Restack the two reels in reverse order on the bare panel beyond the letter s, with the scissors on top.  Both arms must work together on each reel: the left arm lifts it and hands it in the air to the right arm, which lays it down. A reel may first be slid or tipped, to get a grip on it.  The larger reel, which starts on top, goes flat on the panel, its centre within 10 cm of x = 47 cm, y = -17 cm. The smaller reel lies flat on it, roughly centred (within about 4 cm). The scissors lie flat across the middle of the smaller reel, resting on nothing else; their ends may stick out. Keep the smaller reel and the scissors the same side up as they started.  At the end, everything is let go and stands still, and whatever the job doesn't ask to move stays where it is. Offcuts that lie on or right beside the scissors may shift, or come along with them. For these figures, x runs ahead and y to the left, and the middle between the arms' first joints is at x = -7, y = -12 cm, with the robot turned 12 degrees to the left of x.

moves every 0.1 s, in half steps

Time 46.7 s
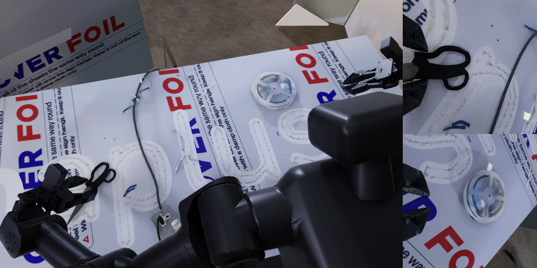C565 R628722405442579520534501594019e678678310 L407752319536579550581500442044e455673250

R504490508 L497504498
R504490508 L497504498
R504490508 L497504498
R504490508 L498504496
R504490508 L498504496
R504490508 L498502496
R502492507 L498502496
R502494504 L498504496
L498504496
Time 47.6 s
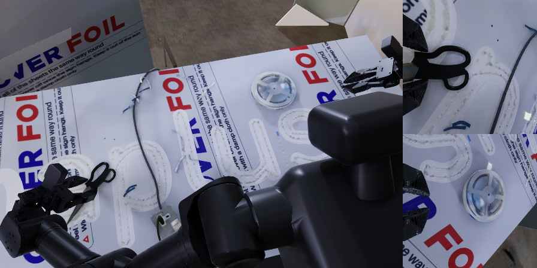C565 R629721406442579521534500594019e679678310 L407752320536579550581500442044e455673249

L498502496
L498502496
L498504496
L498488496
L498474496
L508438506
L517410517
L558432543
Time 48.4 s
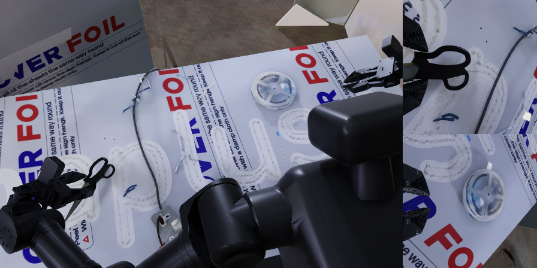C565 R629721406442579521534500594019e679678310 L410741322535580549582499443044e457672242

L595470560502504501490
L618492569501506498490
L615492573503506500490
L617494574503506500490
L619494575503506500490
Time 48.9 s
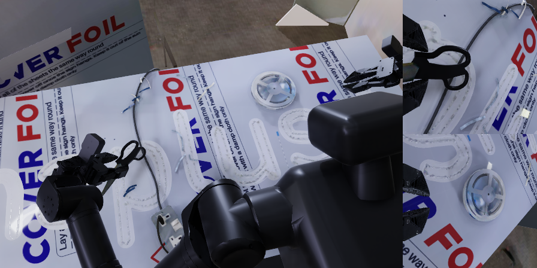C565 R629721406442579521534500594019e679678310 L437740338536580548581499441044e463677238

L619492578503506500490
L619492578503506500490
L619492578503506500490
L619490578503506500490
L619490578503506500490
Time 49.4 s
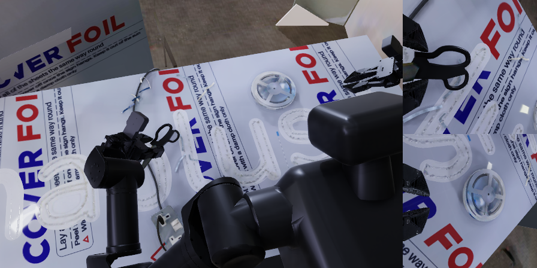C565 R629721406442579521534500594019e679678310 L465740356537580547579499439044e466684246

L618490579503506500490
L619490581503506500490
L621486582506506499490
L622486580506506499490
L621488579503506500490
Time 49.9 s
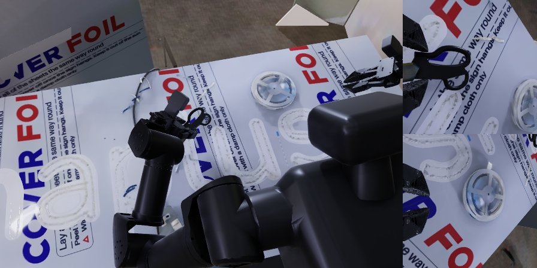C565 R629721406442579521534500594019e679678310 L491741372538580546578499437044e470691262

L621488579503506500490
L619486581504506498490
L621488579504506498490
L618488579
L618488579501504498490
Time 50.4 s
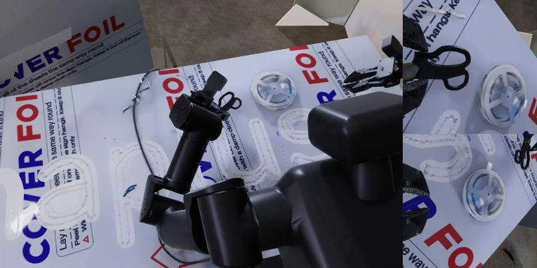C565 R629721406442579521534500594019e679678310 L522740392540580545576499434044e484695287

L618488579
L616488578503504500490
L620490576503506500490
L617490577
L616490578501504498490
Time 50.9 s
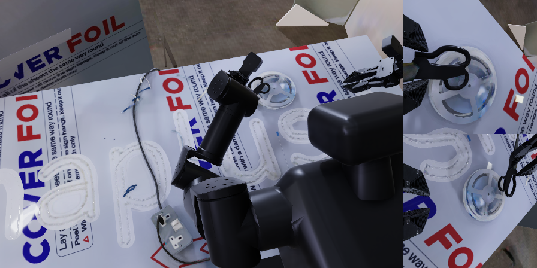C565 R629721406442579521534500594019e679678310 L551741411541580544574500432044e502692308

L616488576e557448584
L613490573501504498490e519418599
L585492567503504502490
L561496562504502505490
L529512539504502505490
